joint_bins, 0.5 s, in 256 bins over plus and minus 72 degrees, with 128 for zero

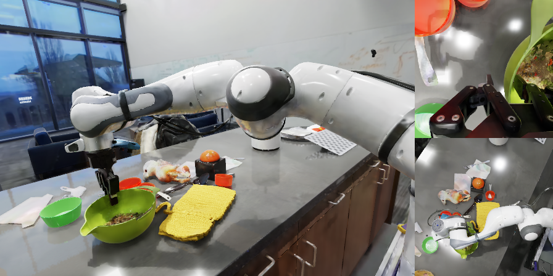R joints 11 64 34 -42 -29 96 -61, 698 332 68, -9 0 -100, -99 -6 9, 39. Camera 27 482 412, 74 -62 -26, -65 -75 -7

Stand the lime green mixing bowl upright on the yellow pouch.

128 128 129 128 127 128 128 1
